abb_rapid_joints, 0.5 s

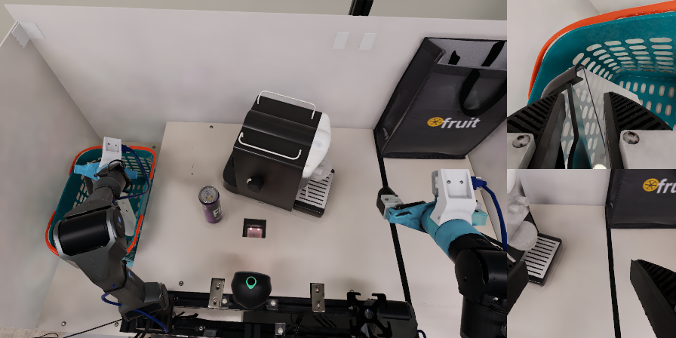R joints -3 41 -68 0 70 -3, 206 -291 493, 79 -2 -62, 1 -100 5, 93. L joints 19 98 -51 79 20 -54, 377 515 229, 49 54 -68, 20 -83 -52, 32. Camera -93 28 1072, 51 2 -86, 5 -100 1
T_ROB_R: MoveAbsJ [-3.2,40.6,-67.7,0.1,69.8,-3.2], vmax, fine, tool0;
T_ROB_R: g_MoveTo 93.0;
T_ROB_L: MoveAbsJ [18.8,98.4,-50.9,79.4,20.3,-53.8], vmax, fine, tool0;
T_ROB_L: g_MoveTo 31.9;

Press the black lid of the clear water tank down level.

T_ROB_L: MoveAbsJ [18.5,99.1,-51.1,77.7,21.2,-51.8], vmax, fine, tool0;
T_ROB_L: g_MoveTo 30.7;
